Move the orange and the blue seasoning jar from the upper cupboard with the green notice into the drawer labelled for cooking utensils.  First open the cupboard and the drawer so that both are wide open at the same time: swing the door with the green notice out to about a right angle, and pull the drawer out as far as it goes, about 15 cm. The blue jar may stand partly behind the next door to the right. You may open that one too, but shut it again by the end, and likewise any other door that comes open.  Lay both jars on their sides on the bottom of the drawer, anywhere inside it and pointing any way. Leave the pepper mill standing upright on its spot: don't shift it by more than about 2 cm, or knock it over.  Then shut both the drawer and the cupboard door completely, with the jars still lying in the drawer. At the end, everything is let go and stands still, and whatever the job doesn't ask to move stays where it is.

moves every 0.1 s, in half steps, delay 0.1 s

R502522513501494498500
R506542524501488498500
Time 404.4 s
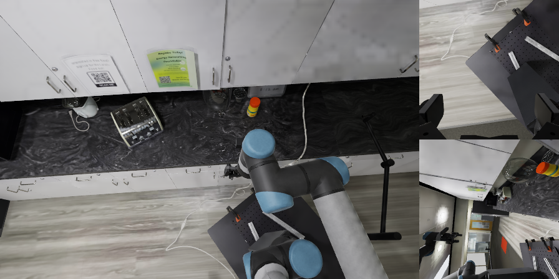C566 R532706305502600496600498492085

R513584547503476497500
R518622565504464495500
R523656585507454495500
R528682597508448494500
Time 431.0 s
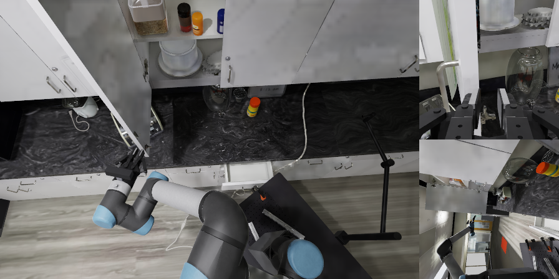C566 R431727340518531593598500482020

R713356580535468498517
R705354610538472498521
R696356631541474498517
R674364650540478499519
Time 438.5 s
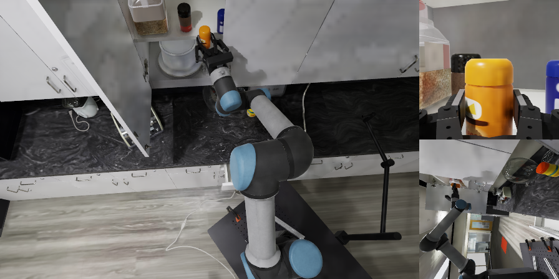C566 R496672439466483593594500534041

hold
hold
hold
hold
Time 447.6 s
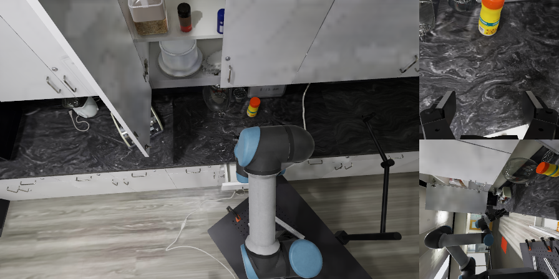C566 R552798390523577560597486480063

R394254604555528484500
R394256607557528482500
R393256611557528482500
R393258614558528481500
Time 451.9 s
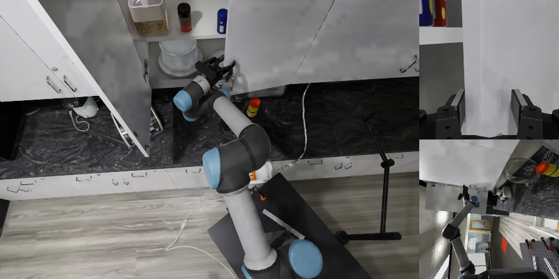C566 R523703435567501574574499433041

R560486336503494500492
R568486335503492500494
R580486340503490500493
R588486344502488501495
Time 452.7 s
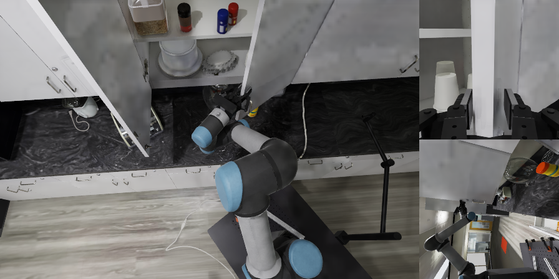C566 R540703399561501579579499439029

R627490377502478501500
R631490385502474501500
R629490400503472500500
R623490410503472500500
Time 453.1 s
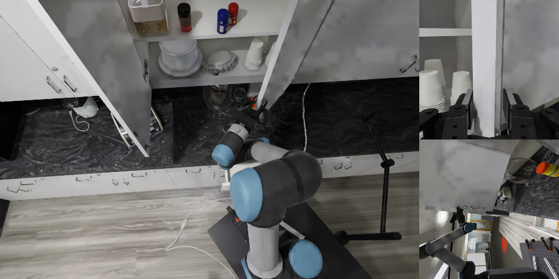C566 R555702384555501584584499445027

R610490425503474500500
R597490438503478500500
R577490452503482500500
R562490464502486501500
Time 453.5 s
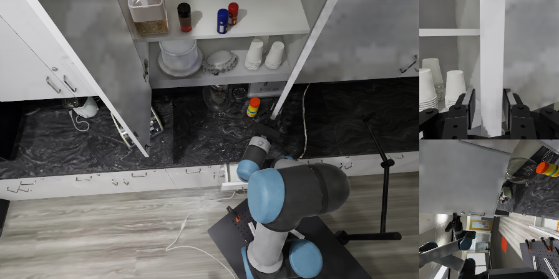C566 R569702375545501589589499455027

R542490475502492501500
R526492485
R513492490
R508492494
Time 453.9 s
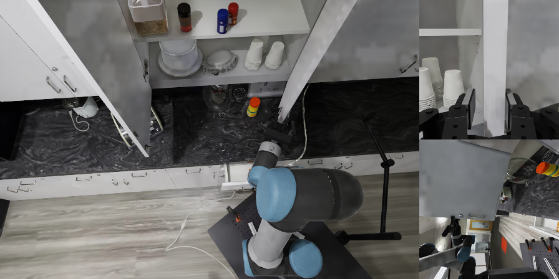C566 R575702372541501591591500459027

R504492495
R503492497
R503492497
R501494498
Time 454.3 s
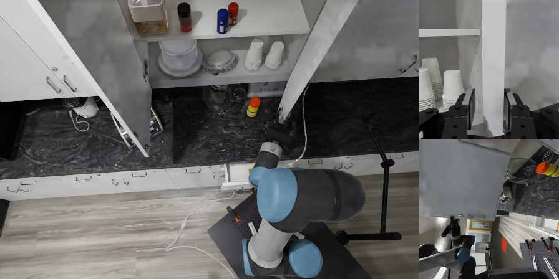C566 R575702372541501591591500459027

R501496498
hold
hold
hold
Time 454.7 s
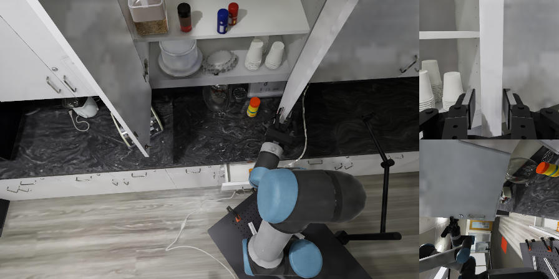C566 R576701371541500591591500459027

hold
R493502486500498500509
R486502473500498500509
R476492457500500500509
R467482446501500498509
R450474460501500498505
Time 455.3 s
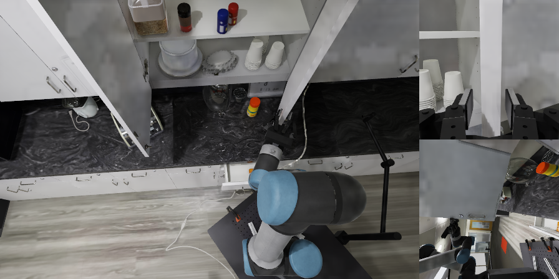C566 R574701369541500591591500459034

R435468481
R401460518505500497500
R374452550508500496500
R340446577511498496507
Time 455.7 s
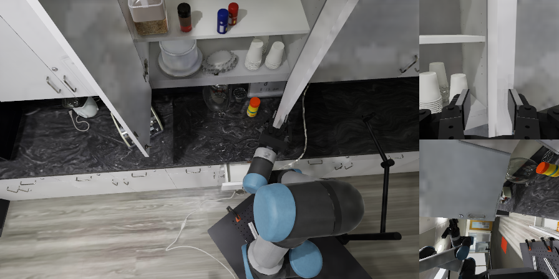C566 R567697366541499591591500459036

R315442595511498496506
R299444605512496495512
R288444612512496495512
R295448628511490493514
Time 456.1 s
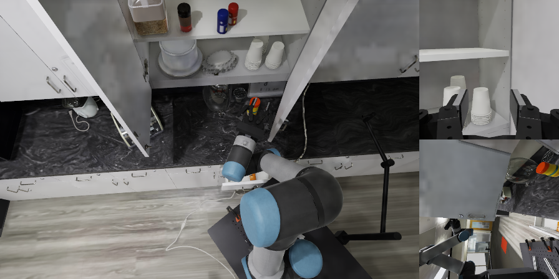C566 R547690377540493591592500460041

R302450642511486493511
R331454669510476495515
R359458692510468495512
R400466714508460496516
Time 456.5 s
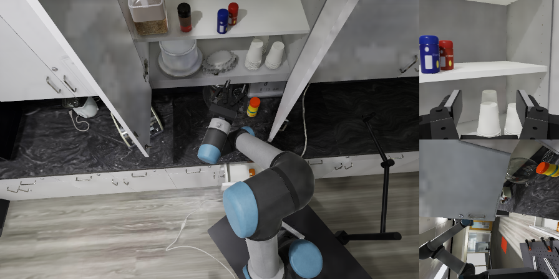C566 R524683393535488593594500465052

R434472730507454498513
R465478727506452500515
R485484720504452498511
R496490685503458500510
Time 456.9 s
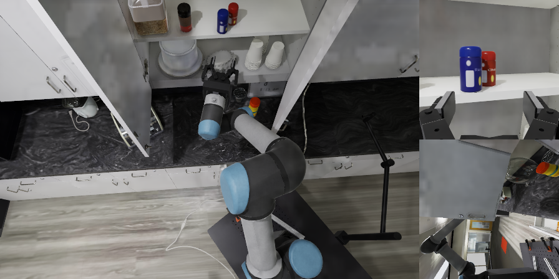C566 R514678420517484597598500483065

R501494650501466498507
R503500602500476500500
R501504564500486500500
R500508537498492499500
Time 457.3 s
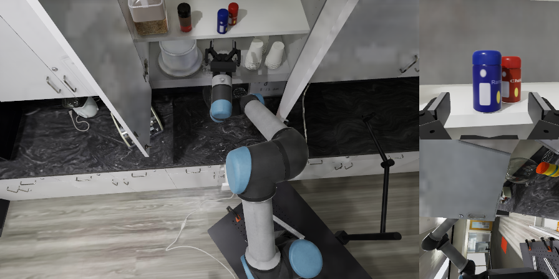C566 R514676438502482598600500498073

R499510520
R498510512
R499510507
R499510504
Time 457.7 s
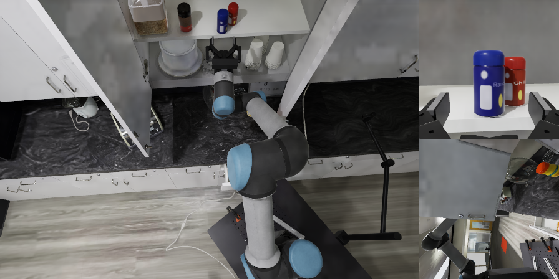C566 R514676441500482598600500500074

R500508503
R500504500
hold
hold
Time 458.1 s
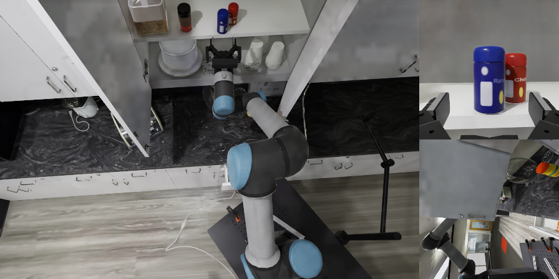C566 R514677442500483599600500500074

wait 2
R500496521
R501492543
R500488565
R500484584
R499484591
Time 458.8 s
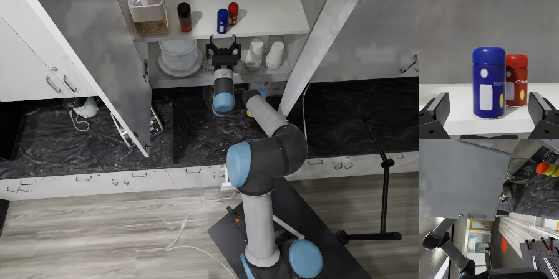C566 R514676446500483599600499500074

R499484594
R500484587
R501486579
R501490558502500501460
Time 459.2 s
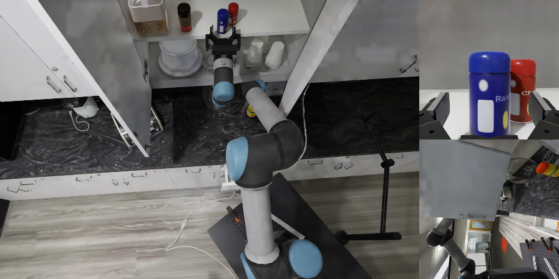C566 R514674457500483599600499500074

R502494538502500501460
R500496521502500501460
R501498511
R500498506500500500460
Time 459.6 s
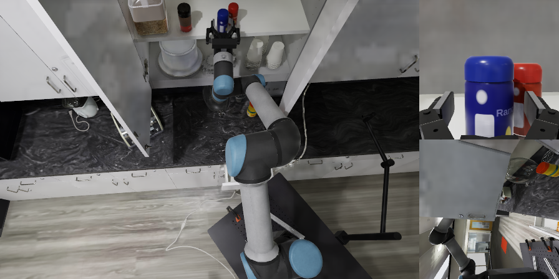C566 R514673462500483598600500500058

R500500503500500500474
R500500503500500500482
R500500500500500500482
R500488494500500500482
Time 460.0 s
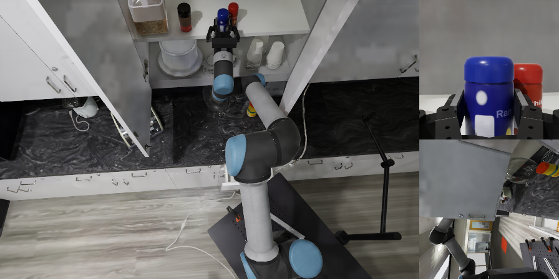C566 R514673463500483598600500500043

R500478487
R499478460
R500478432
R500480398
R499482371
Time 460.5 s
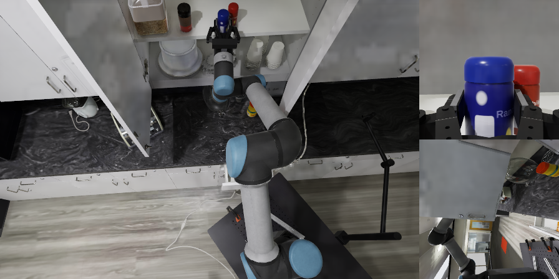C566 R515673460500483599600500500043

R498484372
R498486381
R498486412
R498486441
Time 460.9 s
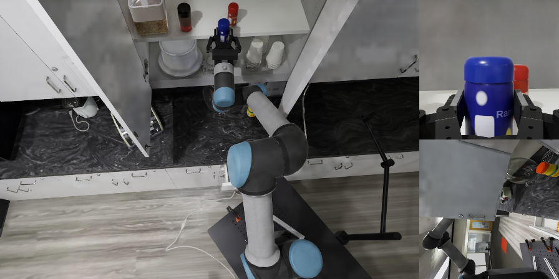C566 R515672446500483599600500500043

R498486465
R497486479
R498488487
R500492494
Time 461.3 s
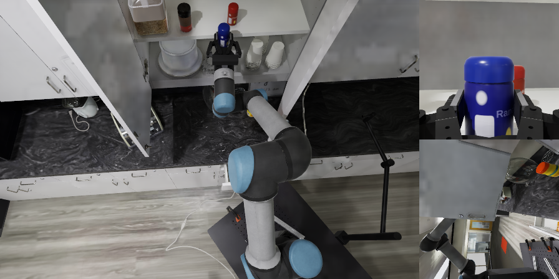C566 R514671440500483599600500500043

R500494500
R499498504
R500500506
R500502506
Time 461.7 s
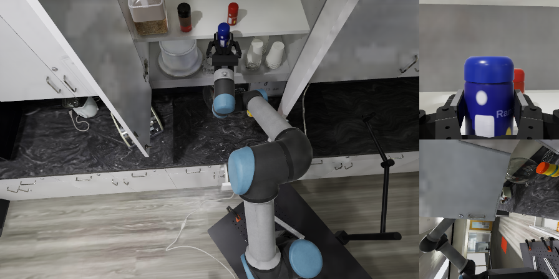C566 R514670439500482598600500500043

R500504506
R500506506
R500508506
R500508503
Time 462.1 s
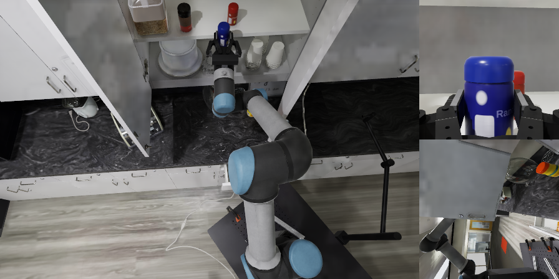C566 R514669440500482598600500500043

R500508503
R502506501
R502504501
hold
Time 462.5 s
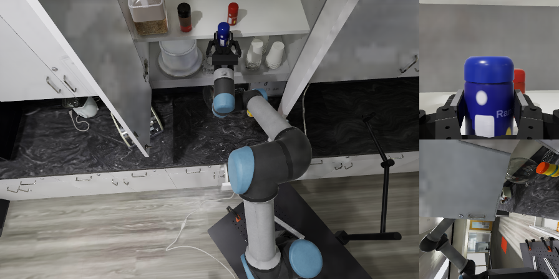C566 R514670440500482598600500500043

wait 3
R497524485494502500490
R495546469487502502490
R491594440475506502490
R485628412466508503490
